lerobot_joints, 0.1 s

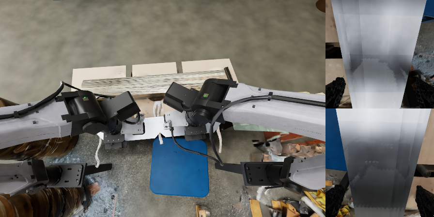R joints 61 109 78 -58 3 -36, 180 -100 566, 5 -2 -100, 99 10 5, 88. L joints -58 96 60 -52 -2 26, 156 159 560, 4 -1 -100, -99 -10 -4, 89. Camera 57 3 1065, 35 0 -94, -1 -100 0
{"right_j1.pos": 60.6, "right_j2.pos": 109.1, "right_j3.pos": 77.9, "right_j4.pos": -57.8, "right_j5.pos": 2.8, "right_j6.pos": -35.6, "right_grip.pos": 93, "left_j1.pos": -58.1, "left_j2.pos": 95.9, "left_j3.pos": 59.8, "left_j4.pos": -52.0, "left_j5.pos": -2.1, "left_j6.pos": 25.7, "left_grip.pos": 95}

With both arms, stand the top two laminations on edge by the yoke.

{"right_j1.pos": 60.6, "right_j2.pos": 109.4, "right_j3.pos": 77.5, "right_j4.pos": -57.3, "right_j5.pos": 2.6, "right_j6.pos": -35.4, "right_grip.pos": 94, "left_j1.pos": -58.2, "left_j2.pos": 96.6, "left_j3.pos": 59.9, "left_j4.pos": -52.0, "left_j5.pos": -2.3, "left_j6.pos": 25.5, "left_grip.pos": 94}
